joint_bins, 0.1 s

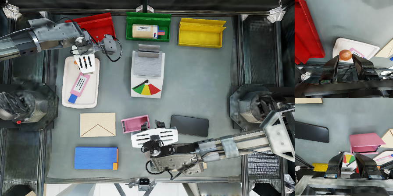R joints 18 23 -1 -20 73 -72, -63 -27 86, 32 4 -95, -12 99 0, 26. L joints 35 6 26 2 71 16, 175 239 67, -10 20 -97, -96 -28 4, 43. Camera -10 -1 705, 7 -2 -100, 0 -100 2

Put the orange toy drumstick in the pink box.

126 125 130 132 126 135 130 127 124 127 121 129 137 124
